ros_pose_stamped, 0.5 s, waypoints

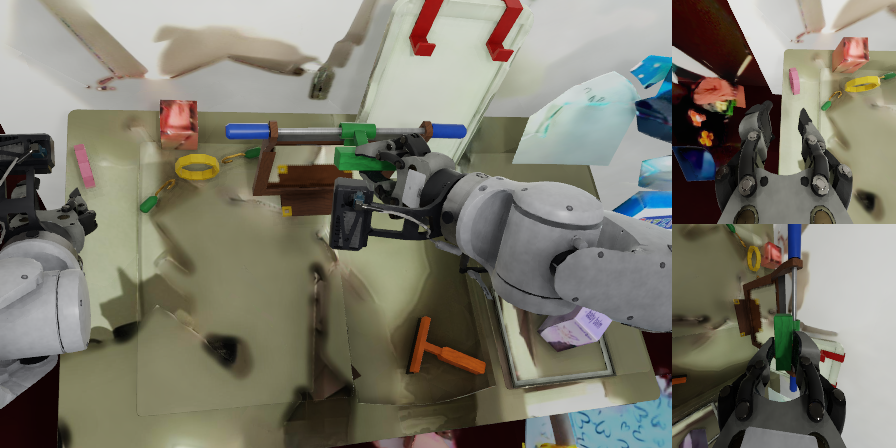R 461 -23 291, 66 40 -63, 69 2 73, 23. L 477 343 135, 76 7 -65, 9 -100 0, 34. Camera 157 193 866, 35 -26 -90, -10 -97 24
right_pose: {position: {x: 0.4613, y: -0.0228, z: 0.2913}, orientation: {x: 0.574, y: 0.699, z: 0.404, w: 0.141}}
right_gripper: {position: 0.0234}
left_pose: {position: {x: 0.4773, y: 0.3428, z: 0.1354}, orientation: {x: -0.907, y: -0.040, z: -0.419, w: 0.020}}
left_gripper: {position: 0.0335}

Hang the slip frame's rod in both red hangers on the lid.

right_pose: {position: {x: 0.4851, y: -0.0856, z: 0.3113}, orientation: {x: 0.571, y: 0.694, z: 0.413, w: 0.150}}
right_gripper: {position: 0.0000}
left_pose: {position: {x: 0.4768, y: 0.3433, z: 0.1347}, orientation: {x: -0.907, y: -0.040, z: -0.419, w: 0.020}}
left_gripper: {position: 0.0326}
